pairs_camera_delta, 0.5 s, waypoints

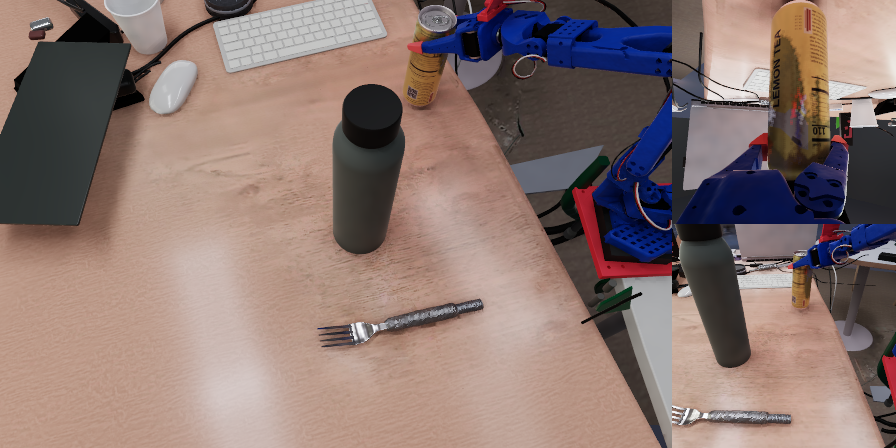R 141 -262 669, -61 -36 70, -73 61 -32, 51. Camera 605, 0 -45 -89

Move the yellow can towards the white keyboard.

position x=+3 y=+2 z=+6 rotation rx=-0.2 ry=+0.3 rz=+0.1 grip=+17
